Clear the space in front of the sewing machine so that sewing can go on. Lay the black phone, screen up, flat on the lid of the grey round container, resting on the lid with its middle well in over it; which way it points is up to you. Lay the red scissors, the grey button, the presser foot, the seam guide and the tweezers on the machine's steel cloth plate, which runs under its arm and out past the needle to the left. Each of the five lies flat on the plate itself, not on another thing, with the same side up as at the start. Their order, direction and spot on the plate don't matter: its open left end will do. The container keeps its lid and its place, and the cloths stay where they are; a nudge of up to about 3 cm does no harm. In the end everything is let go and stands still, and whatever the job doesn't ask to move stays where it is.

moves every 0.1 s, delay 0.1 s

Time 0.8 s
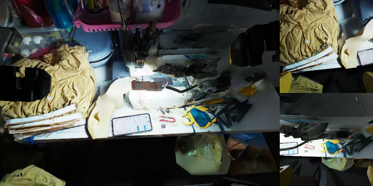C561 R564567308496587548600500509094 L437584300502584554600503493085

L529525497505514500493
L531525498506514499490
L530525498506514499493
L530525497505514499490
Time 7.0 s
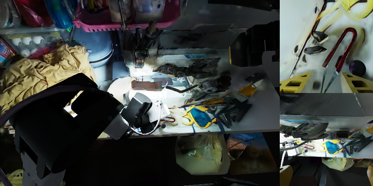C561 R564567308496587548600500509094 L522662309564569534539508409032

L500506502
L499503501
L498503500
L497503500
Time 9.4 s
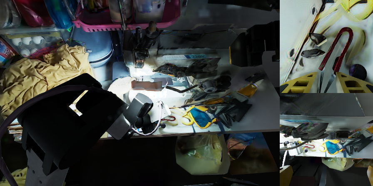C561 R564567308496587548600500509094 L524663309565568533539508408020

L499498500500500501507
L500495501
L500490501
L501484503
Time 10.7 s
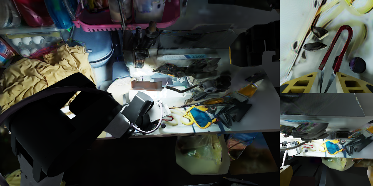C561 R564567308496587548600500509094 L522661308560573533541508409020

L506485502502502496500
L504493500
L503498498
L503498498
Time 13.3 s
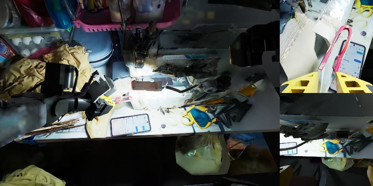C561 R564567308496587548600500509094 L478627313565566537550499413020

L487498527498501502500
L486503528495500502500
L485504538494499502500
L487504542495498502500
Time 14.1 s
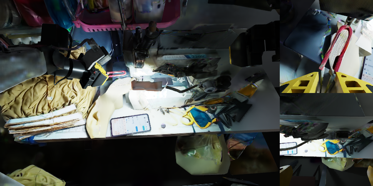C561 R564567308496587548600500509094 L472622335563570534550496414020

L499513522494497499500
L501513523494496498500
L502513519494496498500
L501513512494497498500
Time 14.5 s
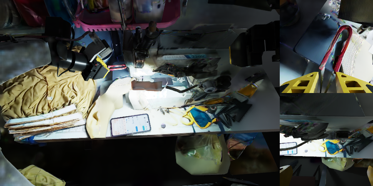C561 R564567308496587548600500509094 L473622342563570534551495414020

L502513510495497498500
L503513509495498497500
L505514510495498497500
L505513512495498497500
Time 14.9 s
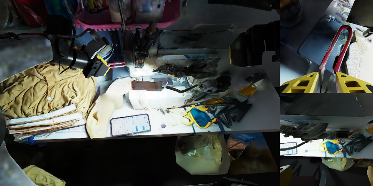C561 R564567308496587548600500509094 L473622344563570534553494415020

L506512511495498497500
L507511511496499496500
L507512507496499497500
L507512505496499497500
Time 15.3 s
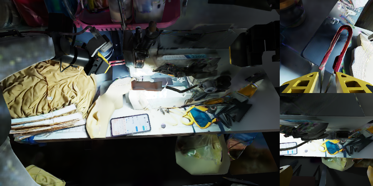C561 R564567308496587548600500509094 L473623347563569535554493416020

L506512504496499498500
L506512503496500498500
L506512503496500498500
L506512503496500498500
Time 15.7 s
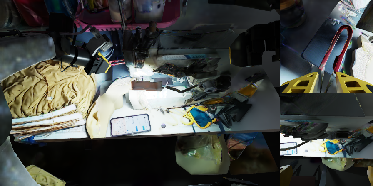C561 R564567308496587548600500509094 L473623348564569535554492416020

L504510501497500498500
L503505501
hold
hold
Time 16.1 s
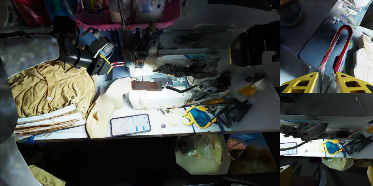C561 R564567308496587548600500509094 L474626348565569533554488417020

hold
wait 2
L505502507500499498500
L510503513501497496500
L517505518500496492500
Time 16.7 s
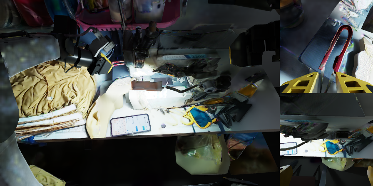C561 R564567308496587548600500509094 L475626350566567534554489417020

L522507519499495490500
L524507517497496490500
L525507513495497491500
L516504507496498493500
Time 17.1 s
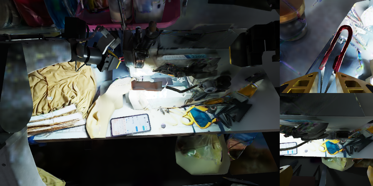C561 R564567308496587548600500509094 L483628357570560538556487418020

L514503502496499495500
L513503499497499497500
L511503499
L510507498498500499500
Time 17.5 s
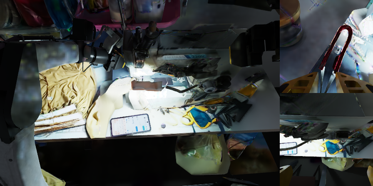C561 R564567308496587548600500509094 L488629359573557537555482419020

L507510498
L504512498497500500500
L503512498
L501511499
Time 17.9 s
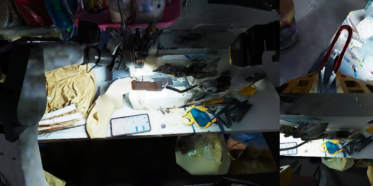C561 R564567308496587548600500509094 L491631358574557535554480418020

L501509500
L501508501
L501509500
L500508500
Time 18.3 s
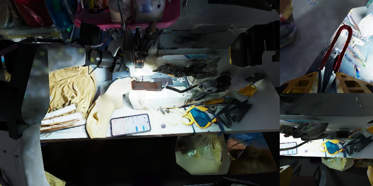C561 R564567308496587548600500509094 L492633359574557535554480418020

L499506499
L498504499
L498503499
L498503499
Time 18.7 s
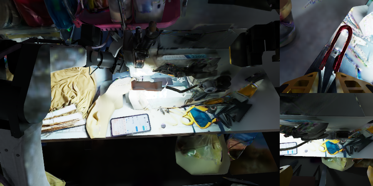C561 R564567308496587548600500509094 L492634359574557535554480418020

L498503499
L498503499
L498503499
L498503499
L498503499
L499503499
L499503499
L499503499
L499503499499500501514
L499503499499500501510
L499502499
L499502499
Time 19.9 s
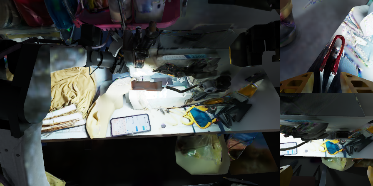C561 R564567308496587548600500509094 L492634359574557535554480419030

L499502499
hold
hold
L500497501
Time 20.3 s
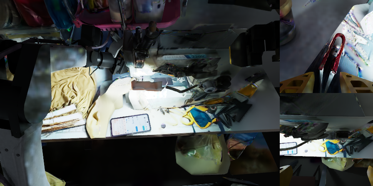C561 R564567308496587548600500509094 L492635358574558535555479419030

L501493502
L501490502
L501487503
L501487504
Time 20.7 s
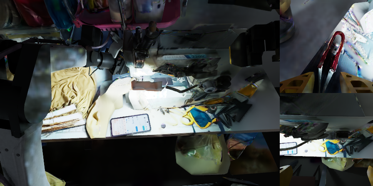C561 R564567308496587548600500509094 L492635358574559534555478419030

L501487504
L501487504503500499500
L501487504503500499500
L501487504503500499500
L501488504503500499500
L501488504503500499500
L501488504503500499500
L501488503
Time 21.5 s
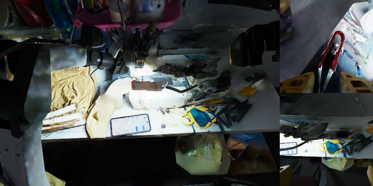C561 R564567308496587548600500509094 L492635358574559534555478419030

L501489503
L501490502
L500491502
L500494501
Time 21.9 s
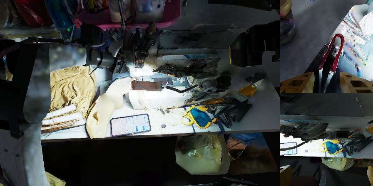C561 R564567308496587548600500509094 L492633358574558535555479419030

L500497501
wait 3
L499495499
L497489499
L491485500501499499500
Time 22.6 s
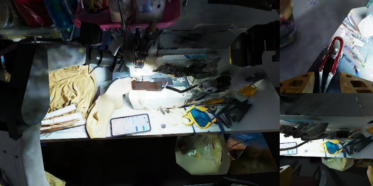C561 R564567308496587548600500509094 L492632358574558535555479419030

L485483502
L475487502502497498500
L466491504504496497500
L464494493505495497500
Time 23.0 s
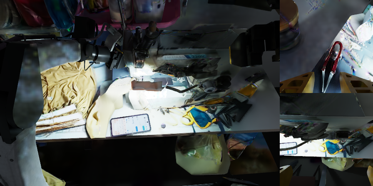C561 R564567308496587548600500509094 L487625361574554540557482420030

L466501478503495497500
L476506463501496498500
L484507458500497499500
L490508455499497499500
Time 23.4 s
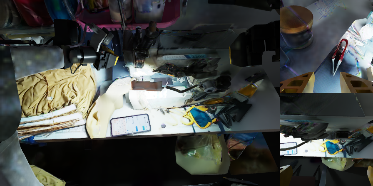C561 R564567308496587548600500509094 L479621356573549548560487421030

L492509455498496500500
L494513454497496500500
L495515455497495501500
L497518456496495501500
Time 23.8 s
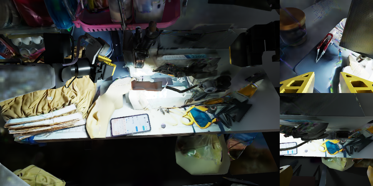C561 R564567308496587548600500509094 L478618342573545551561491421030

L499520456496495502500
L502522456495495503500
L506524455495495503500
L508526456495495504500
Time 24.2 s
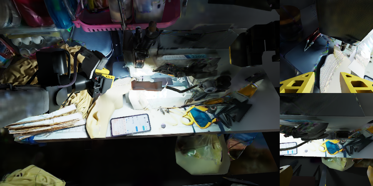C561 R564567308496587548600500509094 L478618330571544555564493423030

L507528457494495504500
L509531460493494505506
L510533461493494506506
L512536464492494507505
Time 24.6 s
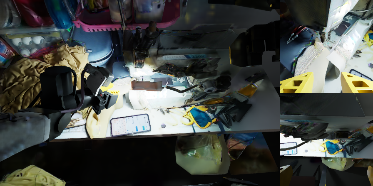C561 R564567308496587548600500509094 L483620317570544556565496424034

L511538466492493507500
L512540470491493508500
L512542472490492510500
L514542476490492511505
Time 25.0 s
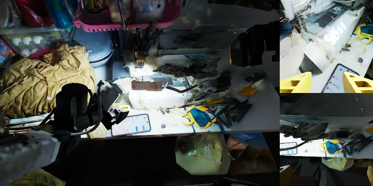C561 R564567308496587548600500509094 L492627306567549555565497424037

L514544479490492512505
L513549481488491514505
L513550484487491515500
L515544490488491516500
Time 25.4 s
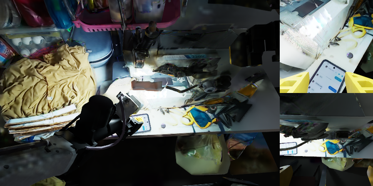C561 R564567308496587548600500509094 L501634300563557552565497424043

L518538496489492515500
L520535499490493515500
L520536500490494516500
L520537500489494517500
